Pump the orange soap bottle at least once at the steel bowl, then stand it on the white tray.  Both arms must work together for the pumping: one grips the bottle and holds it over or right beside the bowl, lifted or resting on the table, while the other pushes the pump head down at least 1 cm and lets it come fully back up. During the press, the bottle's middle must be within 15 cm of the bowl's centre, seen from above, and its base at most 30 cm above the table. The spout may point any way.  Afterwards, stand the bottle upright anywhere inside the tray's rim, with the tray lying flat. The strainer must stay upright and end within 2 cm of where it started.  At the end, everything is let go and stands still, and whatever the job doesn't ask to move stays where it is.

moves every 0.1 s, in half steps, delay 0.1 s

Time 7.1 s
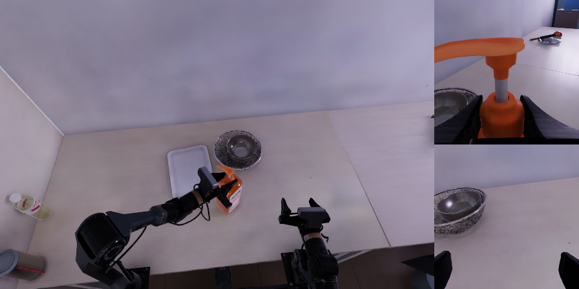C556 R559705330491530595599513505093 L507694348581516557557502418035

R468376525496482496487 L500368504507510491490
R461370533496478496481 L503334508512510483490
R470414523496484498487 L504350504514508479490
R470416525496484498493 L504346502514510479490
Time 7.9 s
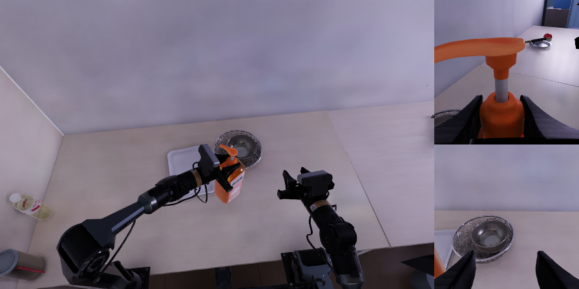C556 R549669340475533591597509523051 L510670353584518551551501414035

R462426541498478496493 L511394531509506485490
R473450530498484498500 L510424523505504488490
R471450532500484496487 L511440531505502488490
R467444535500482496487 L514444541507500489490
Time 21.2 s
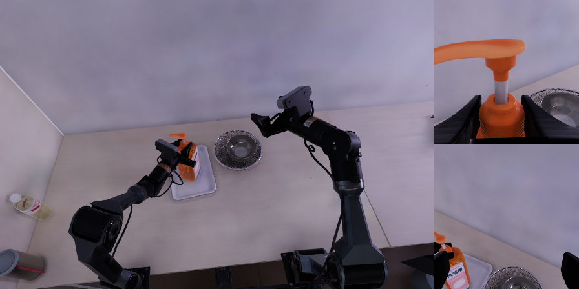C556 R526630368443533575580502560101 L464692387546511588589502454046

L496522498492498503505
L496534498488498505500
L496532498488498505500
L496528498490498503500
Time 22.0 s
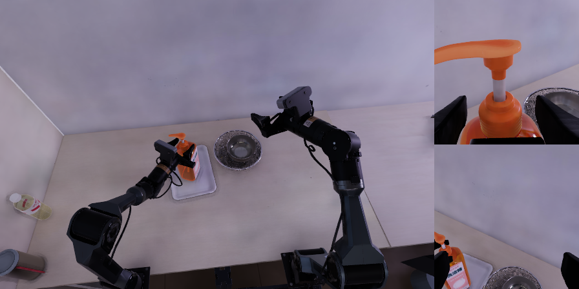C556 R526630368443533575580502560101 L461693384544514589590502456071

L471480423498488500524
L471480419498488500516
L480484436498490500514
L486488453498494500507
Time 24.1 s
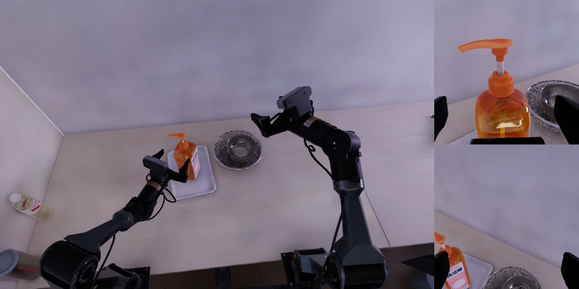C556 R526630368443533575580502560101 L455689369536516592593502463100

hold
hold
hold
hold
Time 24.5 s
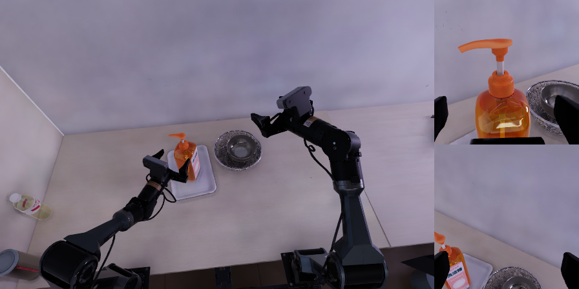C556 R526630368443533575580502560101 L455689369536516592593502463100

done
